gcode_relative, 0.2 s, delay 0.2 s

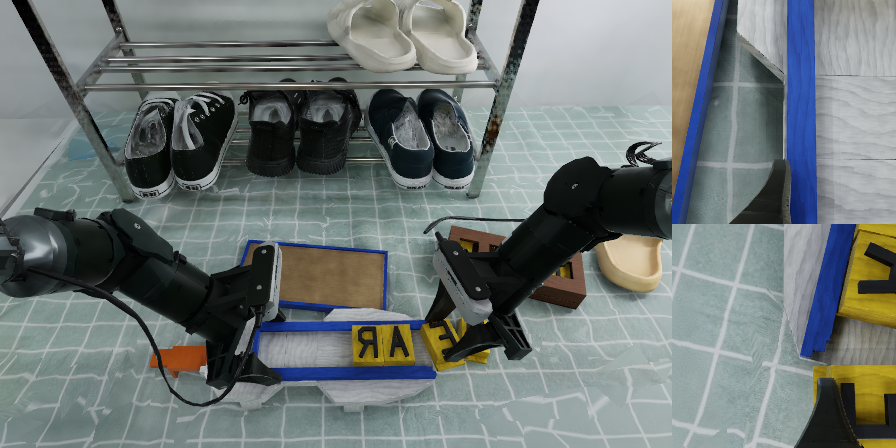R 252 -97 70, -14 49 -86, 97 25 -2, 47. L 245 112 58, 0 -55 -83, -100 -1 0, 74. Camera 2 35 527, 69 0 -72, -1 -100 0

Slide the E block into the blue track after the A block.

T1 G91 G1 X-2.2 Y5.9 Z-0.1 A0.0 B-0.2 C-4.8 S3.9
T2 G91 G1 X0.0 Y0.0 Z0.0 A0.0 B0.0 C0.0 S50.5
